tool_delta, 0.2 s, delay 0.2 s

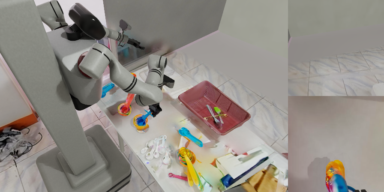R 57 916 705, -4 98 -20, 66 -12 -74, 4. L -23 837 1275, 71 59 39, 47 1 -88, 63. Camera 966, 0 73 68, 100 0 0

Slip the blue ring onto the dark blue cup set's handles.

R489504503499500501496
